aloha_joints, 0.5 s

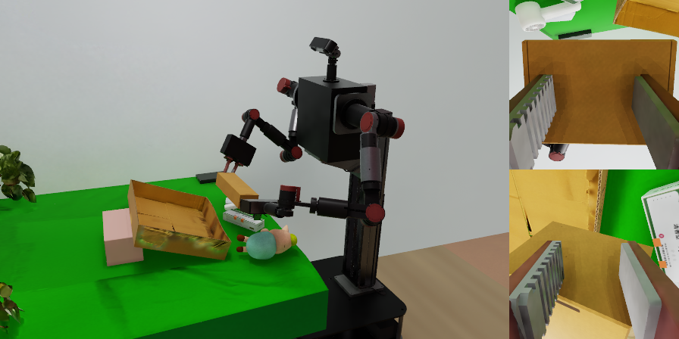R joints 114 -117 -87 -112 -6 101 78, 410 -122 201, 53 33 -78, -82 -4 -57, 28. L joints -105 -59 119 -97 -103 61 -94, 413 172 187, 7 -96 -28, 98 2 17, 39. Camera 946 1677 905, -32 -88 -34, -94 34 0
[-1.832, -1.023, 2.079, -1.684, -1.805, 1.059, -1.643, 0.56, 1.986, -2.034, -1.513, -1.946, -0.111, 1.771, 1.365, 0.40]

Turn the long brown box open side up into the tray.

[-1.924, -1.103, 2.084, -1.541, -1.825, 1.142, -1.552, 0.56, 1.882, -2.025, -1.568, -2.016, -0.117, 1.690, 1.457, 0.40]
